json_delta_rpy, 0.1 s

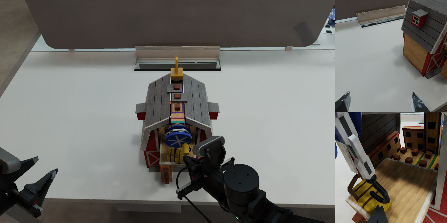R 304 -22 146, 73 63 -27, 58 -78 -24, 0. L 245 296 216, 84 -45 -30, -47 -88 0, 59. Camera -1 -1 701, 64 4 -77, 2 -100 -3

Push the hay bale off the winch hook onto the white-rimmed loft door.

{"right": {"position": {"x": 0.0, "y": 0.6, "z": -0.6}}}
